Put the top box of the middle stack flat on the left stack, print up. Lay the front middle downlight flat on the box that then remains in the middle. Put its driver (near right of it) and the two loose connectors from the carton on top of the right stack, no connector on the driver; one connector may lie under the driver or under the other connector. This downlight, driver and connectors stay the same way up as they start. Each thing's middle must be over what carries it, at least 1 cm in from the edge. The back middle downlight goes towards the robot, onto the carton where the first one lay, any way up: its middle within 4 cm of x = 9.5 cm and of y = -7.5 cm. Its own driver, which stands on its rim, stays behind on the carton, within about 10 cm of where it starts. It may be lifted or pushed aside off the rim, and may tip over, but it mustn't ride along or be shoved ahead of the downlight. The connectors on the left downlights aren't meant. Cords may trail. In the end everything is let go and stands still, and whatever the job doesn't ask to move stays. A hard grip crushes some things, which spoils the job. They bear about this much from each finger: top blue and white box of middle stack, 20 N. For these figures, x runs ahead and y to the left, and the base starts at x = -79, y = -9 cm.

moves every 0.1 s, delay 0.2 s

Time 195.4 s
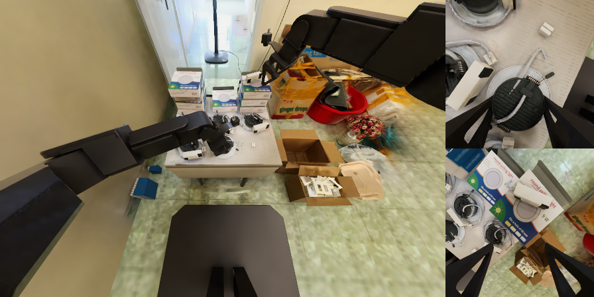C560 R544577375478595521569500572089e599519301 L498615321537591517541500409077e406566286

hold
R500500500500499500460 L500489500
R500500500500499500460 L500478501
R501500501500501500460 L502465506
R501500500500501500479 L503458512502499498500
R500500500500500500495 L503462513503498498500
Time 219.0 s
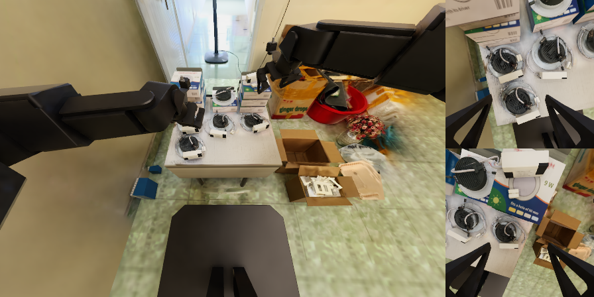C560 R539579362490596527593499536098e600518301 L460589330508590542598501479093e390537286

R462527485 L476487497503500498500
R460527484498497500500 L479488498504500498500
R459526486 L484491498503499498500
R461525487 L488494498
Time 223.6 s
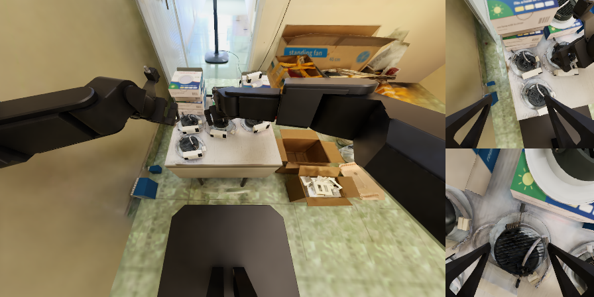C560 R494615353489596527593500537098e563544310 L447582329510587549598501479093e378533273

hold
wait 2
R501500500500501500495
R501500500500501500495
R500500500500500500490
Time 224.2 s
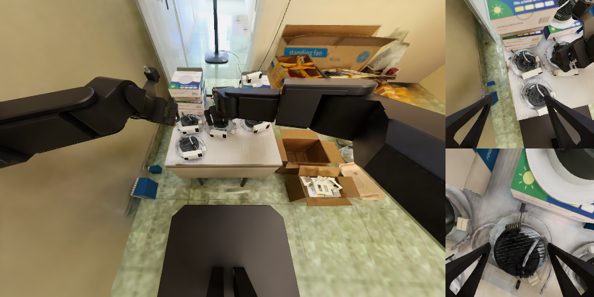C560 R495615353489596527593500537096e563544310 L447582329510587549598501479093e378533273

R500500500500500500490
R500500500500500500490
R500500500500500500490
R500500500500500500490
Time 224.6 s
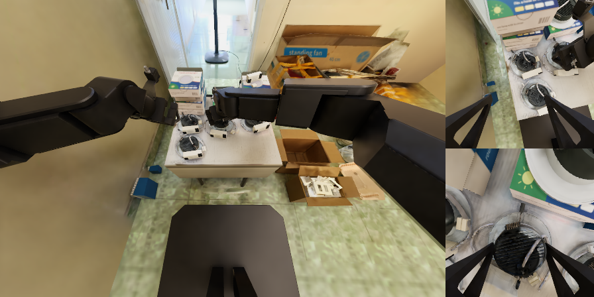C560 R495615353489596527593500537083e563544310 L447582329510587549598501479093e378533273

R500500500500500500490
R500500500500500500490
R500500500500500500495
R500490500500500500495
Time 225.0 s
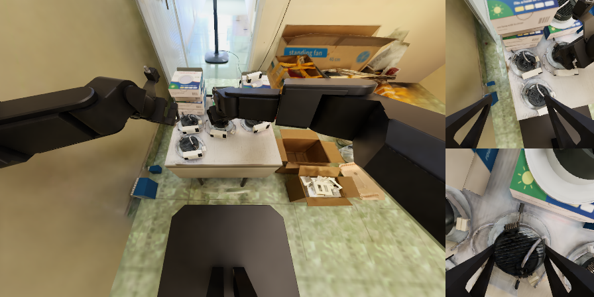C560 R495615353489596527593500537074e563544310 L447582329510587549598501479093e378533273

R500481500500500500495
R500463500500500500505
R499446503
R499452491504496502500
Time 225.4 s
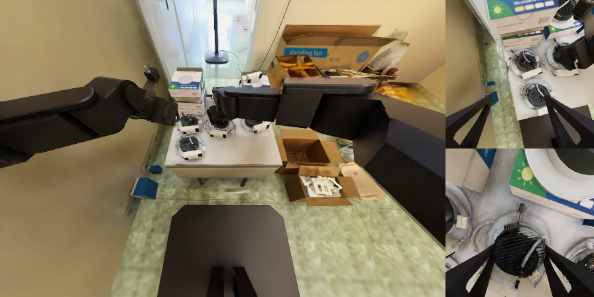C560 R495612351491597524593499536074e564542311 L447582329510587549598501479093e378533272

R504469478503495502500
R505484469500494502500
R503490466500494501500e517504496
R504495464501494501500e515507496
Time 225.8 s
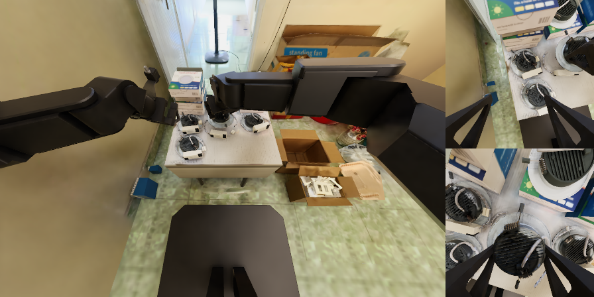C560 R494599345489596526591500540074e568535311 L447582329510587549598501479093e378533273

R503499461499494502500
R505500459499493501500
R505499460500493500500
R506501460499493500500
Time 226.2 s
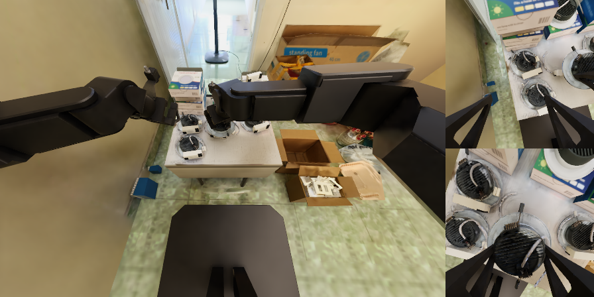C560 R495598331487596526588500547074e571537310 L447582329510587549598501479093e378533273

R505503461499493501500e508511496
R506505462500493501500e508513496
R506516470499496500500
R505521483
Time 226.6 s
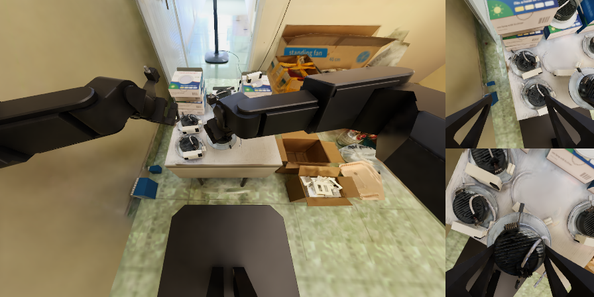C560 R496599317484596525584500554074e573540309 L447582329510587549598501479093e378533273

R504515494
R504513499
R503513504
R505516503
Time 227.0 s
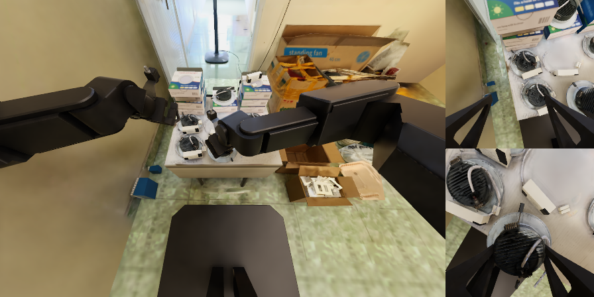C560 R496605311483596524583500556074e573545308 L447582329510587549598501479093e378533273

R505514502
R505510504
R505508505
R505509503
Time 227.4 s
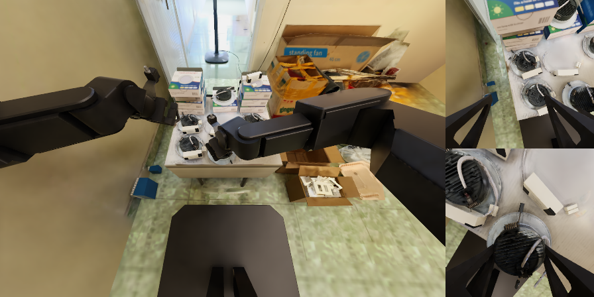C560 R496610311483596524583500556074e573548307 L447582329510587549598501479093e378533273

R506509503
R505509503
R505507504
R506504504
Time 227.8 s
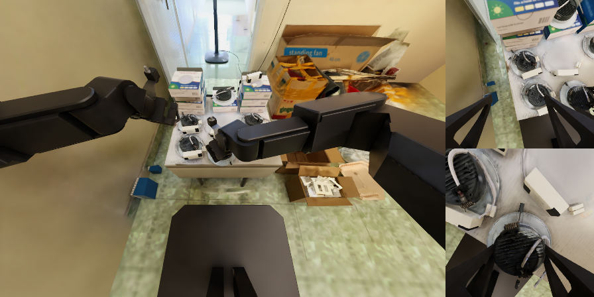C560 R496613311483596524583500556074e572550307 L447582329510587549598501479093e378533273

R505501504
R505501504
R505501504
R505501504
R505501503
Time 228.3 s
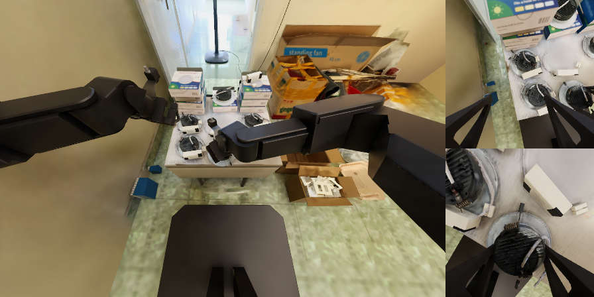C560 R496614311484596524583500556074e573551306 L447582329510587549598501479093e378533273

R503500502
hold
hold
hold
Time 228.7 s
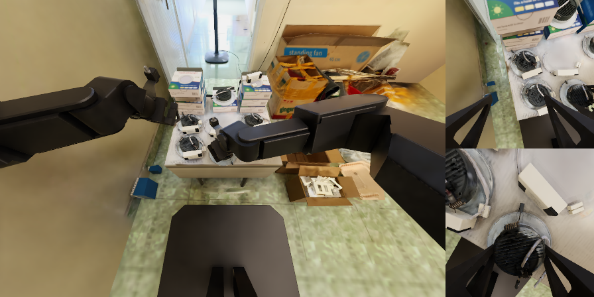C560 R497614312484596524583500555074e574551306 L447582329510587549598501479093e378533273

R500500500500500501517
R500500500500500501517
R500500499499500500511
hold
R498499500
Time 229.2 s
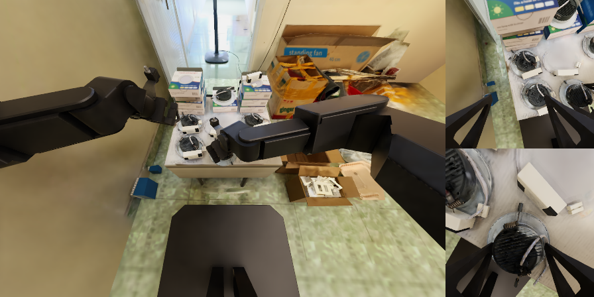C560 R498614312484596524583500555089e574551306 L447582329510587549598501479093e378533273

R498499500
hold
R499489500
R499480500
R501474509501495501500
R504472517502491501500
R516484530502490499500
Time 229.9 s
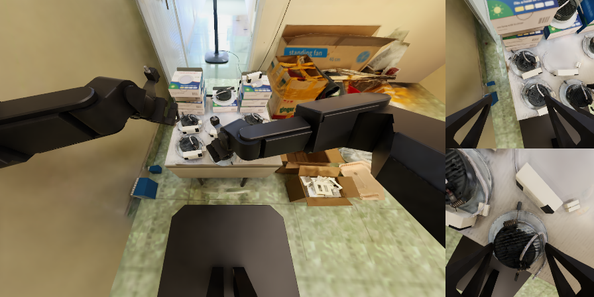C560 R497610312483596522581501558089e576548306 L447582329510587549598501479093e378533273

R520495537501487498500
R518500532501495498500
R519499533501496498500
R513499527500490499500
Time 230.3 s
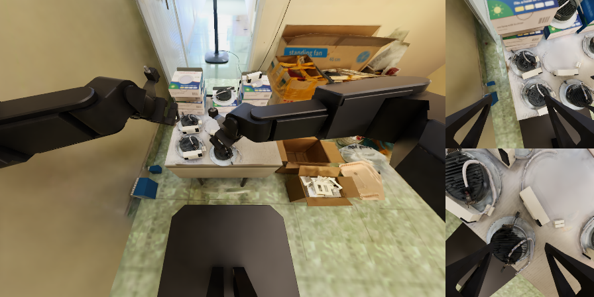C560 R502607321481596519571500571089e583540307 L447582329510587549598501479093e378533273

R517498533502494498500e513490497
R518499531501496498500e511493497
R512499524501496499500
R511499520501498499500
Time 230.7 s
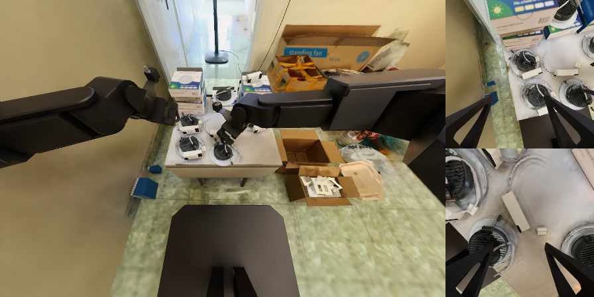C560 R505607328478597514558502581089e587537306 L447582329510587549598501479093e378533273

R510497518501498499500
R509497516502498499500
R508497513
R507498511501499499500
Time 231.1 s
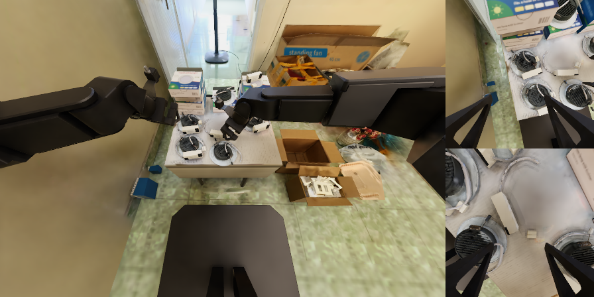C560 R507608333477597513553501585089e588536305 L447582329510587549598501479093e378533273

R507498512501498499500
R509497514501499499500
R508497512
R507498509
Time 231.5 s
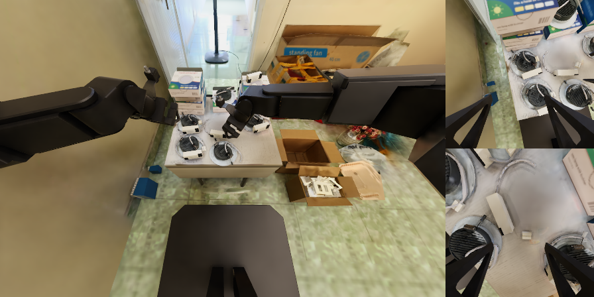C560 R508607336477597512550501587089e588535305 L447582329510587549598501479093e378533273

R505498506
R504498504
R504498504
R504498504
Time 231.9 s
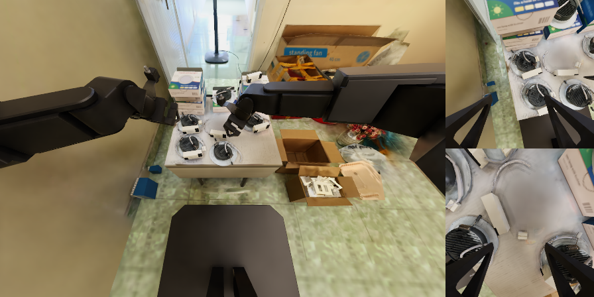C560 R508607337477597512550501586089e588534305 L447582329510587549598501479093e378533273

R504498504
R504499503
R503500501
hold
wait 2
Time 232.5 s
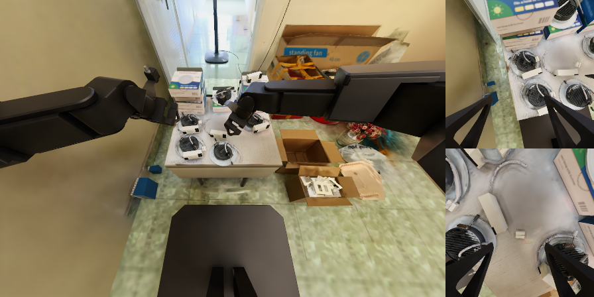C560 R509607338478597513551500586089e589534305 L447582329510587549598501479093e378533273

hold
R500500500500499500460
R500500500500499500460
R499506502500502500460
R497511503500505500479
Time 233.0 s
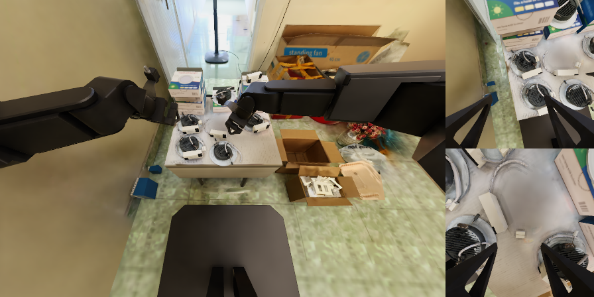C560 R509607337478597513550500586055e589534305 L447582329510587549598501479093e378533273

R496517501499504500495
R494520497
R492521493498500500500
R492518493
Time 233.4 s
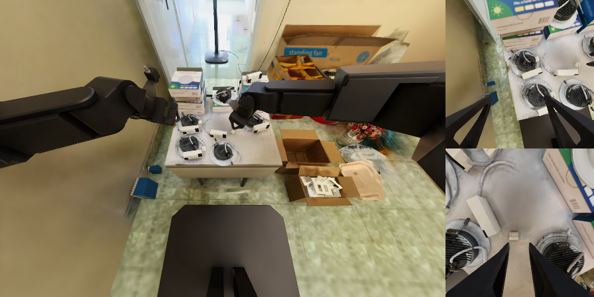C560 R511610341479596515557500582033e588535305 L447582329510587549598501479093e378533273

R493515494
R494515495
R493515494
R492515493
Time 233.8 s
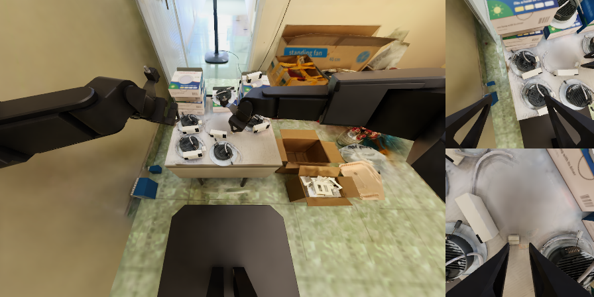C560 R511614341479596515557500582033e587537305 L447582329510587549598501479093e378533273

R492513493
R493509493
R493508494
R493508494
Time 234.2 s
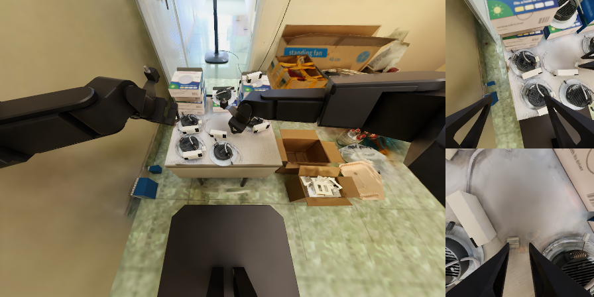C560 R511615341479597515557500582033e587538305 L447582329510587549598501479093e378533273

R493508493
R494508493
R495508493
R496507493
R496507493
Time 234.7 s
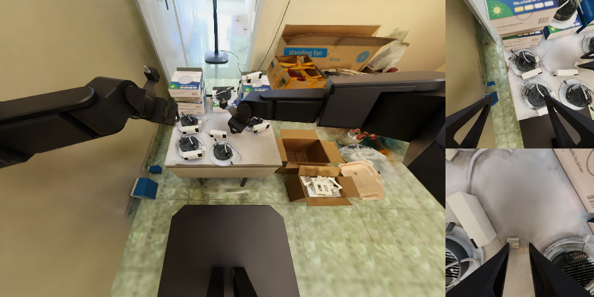C560 R510615341478596516557499582033e586538306 L447582329510587549598501479093e378533273

R496507493
R494500492
R492492490
R492493490
R492493494
R495495498
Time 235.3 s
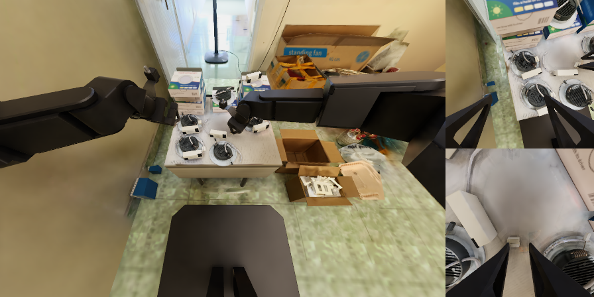C560 R510615339480597514557500582033e586538306 L447582329510587549598501479093e378533273

R496495499
R495495499
R495495499
R496496499
R496497499
R497498500
R498498500
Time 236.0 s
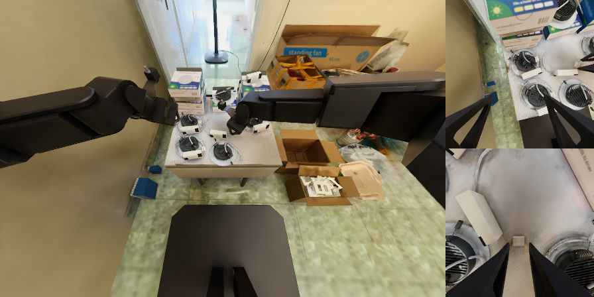C560 R509614338479597514556500583033e586538306 L447582329510587549598501479093e378533273

hold
hold
hold
hold
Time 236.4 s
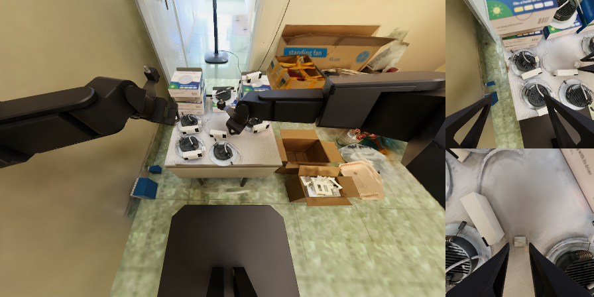C560 R508614338479597514556500583033e586538306 L447582329510587549598501479093e378533273

R500503501
R500506501
R500508501
R501509501
R502512502
R504515501
R504513499
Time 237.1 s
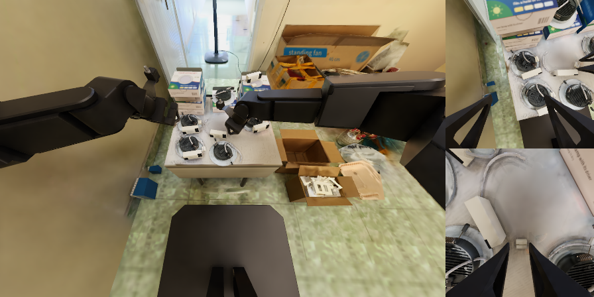C560 R507614339477596515555500583033e585539306 L447582329510587549598501479093e378533273

R504511498
R504509499
R504509499
R504509499
